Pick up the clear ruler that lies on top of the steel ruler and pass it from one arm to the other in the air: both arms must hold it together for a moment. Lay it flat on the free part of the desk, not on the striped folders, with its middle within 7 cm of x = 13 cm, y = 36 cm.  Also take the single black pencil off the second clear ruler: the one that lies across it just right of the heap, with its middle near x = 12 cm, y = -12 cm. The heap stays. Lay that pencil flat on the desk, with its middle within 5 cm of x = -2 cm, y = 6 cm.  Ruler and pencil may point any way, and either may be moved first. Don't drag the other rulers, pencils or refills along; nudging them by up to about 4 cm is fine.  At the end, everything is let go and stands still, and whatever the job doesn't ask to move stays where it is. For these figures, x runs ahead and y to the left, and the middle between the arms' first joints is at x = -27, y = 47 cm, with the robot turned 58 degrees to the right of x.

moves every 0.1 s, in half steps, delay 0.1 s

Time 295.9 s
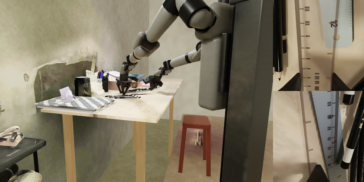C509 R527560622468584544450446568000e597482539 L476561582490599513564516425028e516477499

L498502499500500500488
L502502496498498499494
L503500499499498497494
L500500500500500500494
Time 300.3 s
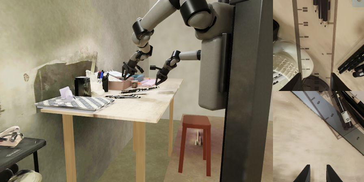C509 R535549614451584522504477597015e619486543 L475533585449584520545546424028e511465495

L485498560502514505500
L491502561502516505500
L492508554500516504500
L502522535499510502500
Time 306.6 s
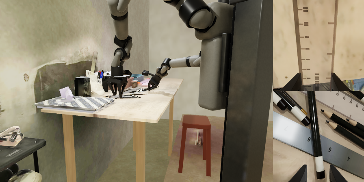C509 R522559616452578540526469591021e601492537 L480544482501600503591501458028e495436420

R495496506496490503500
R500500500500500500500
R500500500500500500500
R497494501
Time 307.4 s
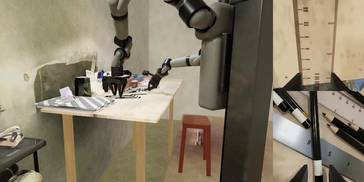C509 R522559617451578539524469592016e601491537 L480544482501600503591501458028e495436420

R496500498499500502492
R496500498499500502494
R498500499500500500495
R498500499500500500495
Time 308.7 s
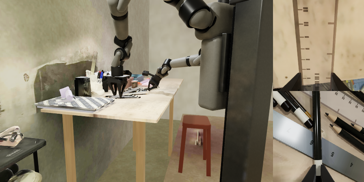C509 R521559617450578539524469592007e601491537 L480543482501600503591501458028e495436420

R500502500500500500505
hold
R498502499
R497502501
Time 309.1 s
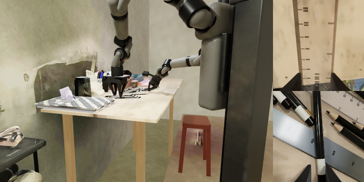C509 R521559617450578538524470592013e600491537 L480544482501600503591501458028e495436420

R498504499
R500506500
R501506498
R501508498
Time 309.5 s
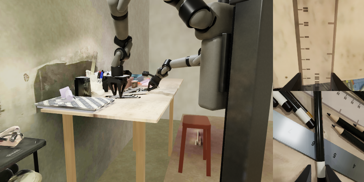C509 R521559617450577538524470592013e600491537 L480544482501600503591501458028e495436420

R501510498
R500500500
R500500500
hold
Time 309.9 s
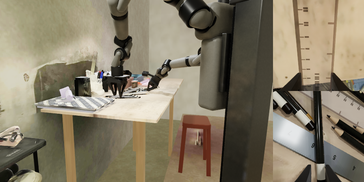C509 R520559617449577538524470592013e599490537 L480544482501600503591501458028e495436420

hold
R502502501502500501495
R502504501500500500495
R501506498500500500495
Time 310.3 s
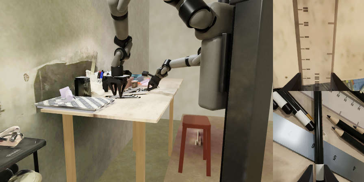C509 R520560617449577538524470592008e599490537 L480544482501600503591501458028e495436420

R500502500500500500495
R500502500500500500495
R500500500500500500495
R500500500500500500495
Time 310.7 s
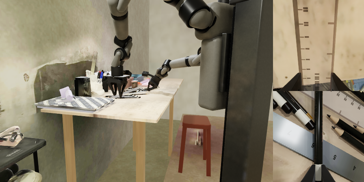C509 R520560617449577538524470592005e600491537 L480544482501600503591501458028e495436420

R500500500500500500505
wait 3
R501486498
R503472495
R507458490500496500500
R514456485498494499500
R528474476493482496500
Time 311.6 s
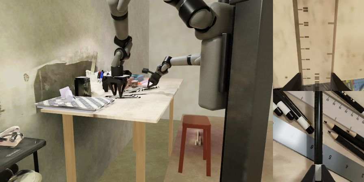C509 R520553615449577538523469592005e605491538 L480544482501600503591501458028e495436420

R533490467489468495500
R539498468488464492500
R540492471490464493500
R530486468491464495500
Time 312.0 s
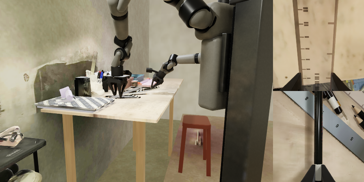C509 R528553607446582517498478597005e617489541 L480544482501600503591501458028e495436420

R527488465490462497500
R532494465489462495500
R534494464489464495500
R530492464489464495500
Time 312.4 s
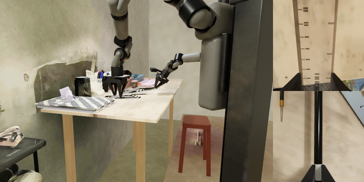C509 R533552600446584499474485595005e624486543 L480544482501600503591501458028e495436420

R531492462489462495500
R530492464491462495500
R535496466490464493500
R535504466490464493500
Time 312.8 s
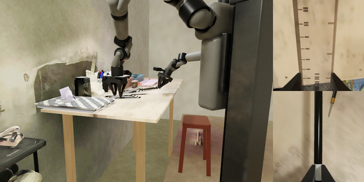C509 R540551590452584475446495584005e628483543 L480544482501600503591501458028e495436420

R532506469490462493500
R525516473494476495500
R515524479498490499500
R508524484
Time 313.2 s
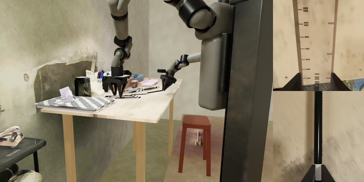C509 R545554585461584463433501574005e628483544 L480544482501600503591501458028e495436420

R510536485
R508530488
R504520493
R502510496500498500517
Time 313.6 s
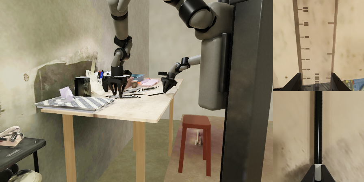C509 R546558583461584463432500573005e629485543 L480544482501600503591501458028e495436420

R501506498500498500517
R499502497500500500512
R497502496
hold
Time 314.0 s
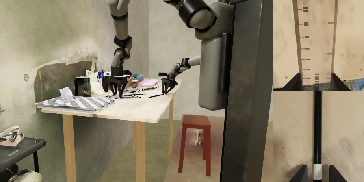C509 R547559583461584463431500573021e629485543 L480544482501600503591501458028e495436420

hold
hold
R503482499
R504462500
R494440490506494496509
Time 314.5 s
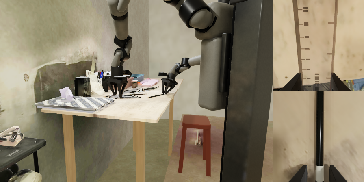C509 R547558582461584462431501573021e630483543 L480544482501600503591501458028e495436420

R481424484511490492509
R453424460518480491512
R441436445522474487508
R434448435524472483512
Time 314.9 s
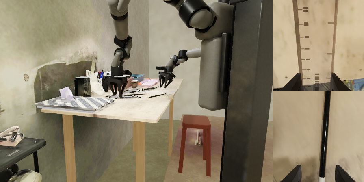C509 R540546574472590468424499564035e630477544 L480544482501600503591501458028e495436420

R430448435524472483509
R427444436526472484512
R428448434526472484508
R427456427522476489508
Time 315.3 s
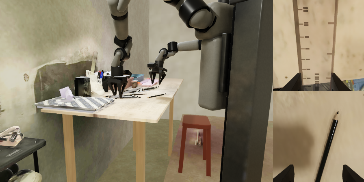C509 R529539561487597478414500551048e621471545 L480544482501600503591501458028e495436420

R425462423516482490500
R424476416509490496500
R422484411
R442494430e439488482
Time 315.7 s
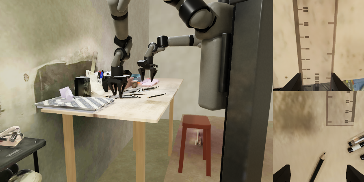C509 R513534542494599485409501542053e606468543 L480544482501600503591501458028e495436420

R456498450e452484484
R470492471
R476492476
R489496487
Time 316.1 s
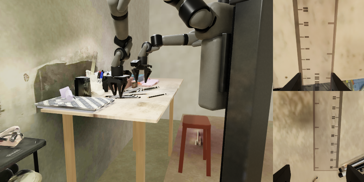C509 R506534534494599486409500541053e598467540 L480544482501600503591501458028e495436420

R495498497
R500498504
R500498504
R500498504
R500498504
hold
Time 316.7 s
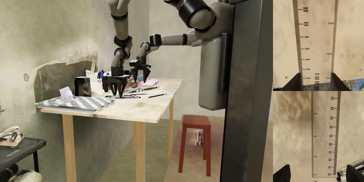C509 R506534533494599486409500541053e597467540 L480544482501600503591501458028e495436420

hold
hold
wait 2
R496510498
R492520498
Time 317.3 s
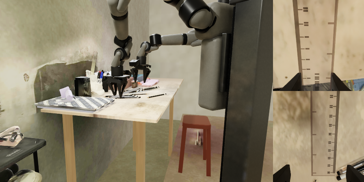C509 R505534534494599487409500542053e597467540 L480544482501600503591501458028e495436420

R491534495500500500495
R489544490498500499495
R494540490498500499493
R496528491
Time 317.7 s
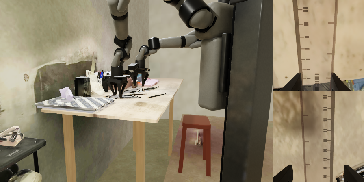C509 R504540534495599486410501544047e595469538 L480544482501600503591501458028e495436420

R496518494
R498516495
R500510496500498500495
R498506495500498500495
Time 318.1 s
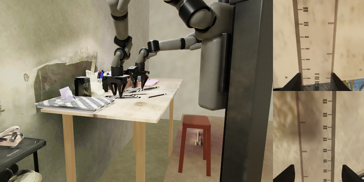C509 R504542533495599486410501543044e594471538 L480544482501600503591501458028e495436420

R499504497500498500490
R499504497500498500490
R499504497500498500490
R499504497500498500490
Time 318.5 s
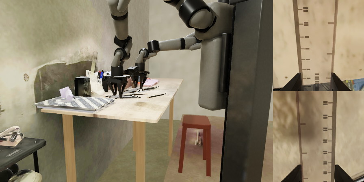C509 R504543533495599486410501543029e594471538 L480544482501600503591501458028e495436420

R499502497500498500490
R501502498500498500490
R501502498500500500495
R501500498500500500495
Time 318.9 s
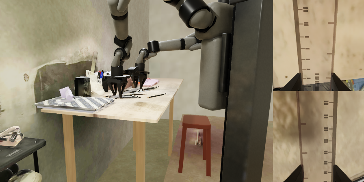C509 R504543533495599486409501542028e594471538 L480543482501600503591501458028e495436420

R501500498500500500495
R500500500500500500505
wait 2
L500500500500500500520
L500500500500500500520
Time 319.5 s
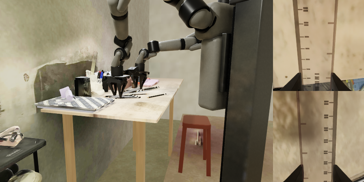C509 R504543533495599486409501542028e594472538 L480543481501600503591501458034e495436420

L500500500500500500513
hold
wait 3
L500486500
L500470500
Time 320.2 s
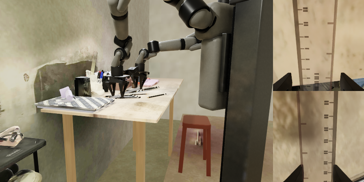C509 R504543533495599486409501542028e594472538 L480543482501600503591501458047e495435420

R500510500 L501446498
R500520500 L499430493
R501538498 L505420489
R499548497 L511418488
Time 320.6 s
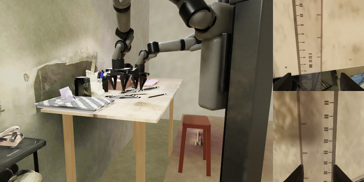C509 R504547533495599487409501542028e593473537 L482531481502600503591499458047e500429416

R499552497 L513434489
R497550496 L510448489
R497538496 L507466490
R498530495 L504472493
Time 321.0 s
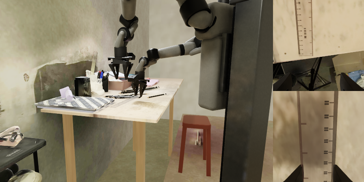C509 R504556533495599486410501543028e592477535 L485521479502600503591500458047e506424410

R497520496 L501484494e512504486
R497516496 L499492497e508510488
R498508499 L495494506
R498504499 L493490514
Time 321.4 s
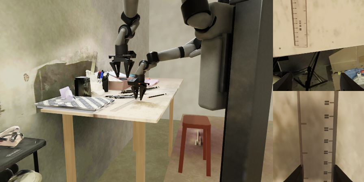C509 R504559533495599486410501543028e592479534 L486519478502600503591500458047e508424408

L496498500
L496500498
L496500498
hold
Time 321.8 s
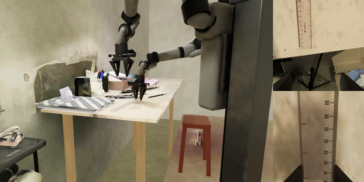C509 R504559533495599486410501543028e592479534 L486519478501600503591500458047e508424408

hold
R498504499
R500506500
R500508500
R500508500
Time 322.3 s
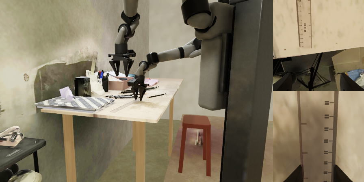C509 R504560533494599486409501542028e591480534 L485519478501600503591500458047e508424408

R500508500
R499508497
R500500500
hold
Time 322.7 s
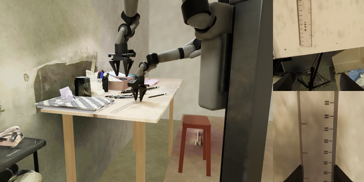C509 R504561533495599486409501542028e591480534 L485519478501600503591500458047e508424408

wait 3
R500498500
R498498499500500500518
R500498500500500500518
R500498500500500500512
hold
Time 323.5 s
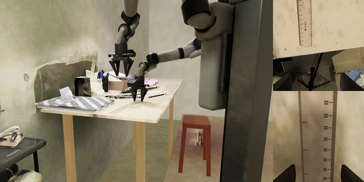C509 R503561533494599486409501542044e591480534 L485519478501600503591500458047e508424408

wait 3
R502482501
R500464500
R504438506500500500505
R508422511501502498505
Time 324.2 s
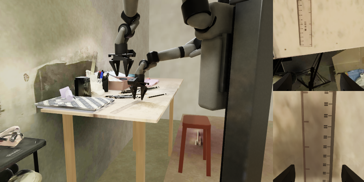C509 R504555532494599486409500541046e593478535 L485519478501600503591500458047e508424408

R511432517
R511448519
R511476510
R505490507
